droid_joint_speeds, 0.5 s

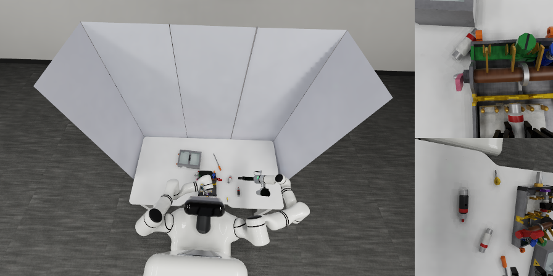R joints 18 67 -120 -70 118 57 161, 353 -249 185, 24 60 -76, -14 80 58, 28. L joints -65 -128 136 56 -34 -76 -75, 302 4 51, 17 4 -98, 6 -100 -3, 20. Camera -82 -11 1504, 50 2 -87, 6 -100 1

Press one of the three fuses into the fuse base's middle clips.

[0.00, 0.00, 0.00, 0.00, 0.00, 0.00, 0.00, 0.57, -0.10, 0.06, 0.20, -0.04, -0.20, 0.12, -0.10, 0.87]
